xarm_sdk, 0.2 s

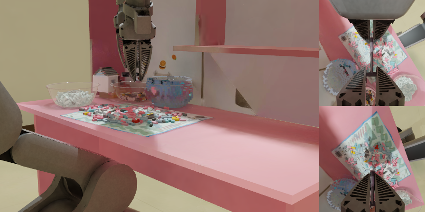R 456 -78 126, 12 17 -98, -87 49 -2, 12. L 511 18 156, -7 -12 -99, -87 49 0, 33. Camera -276 -986 258, 66 73 -19, 74 -67 0
right.set_servo_cartesian([456.5, -78.3, 126.1, -179.0, 12.1, -118.9])
right.set_gripper_position(88)
left.set_servo_cartesian([510.9, 18.2, 155.8, -179.8, -8.0, -119.2])
left.set_gripper_position(237)

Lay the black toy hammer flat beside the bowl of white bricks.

right.set_servo_cartesian([456.3, -78.3, 125.9, -179.0, 12.1, -118.8])
right.set_gripper_position(0)
left.set_servo_cartesian([511.2, 18.2, 150.1, -179.8, -8.0, -119.2])
left.set_gripper_position(191)
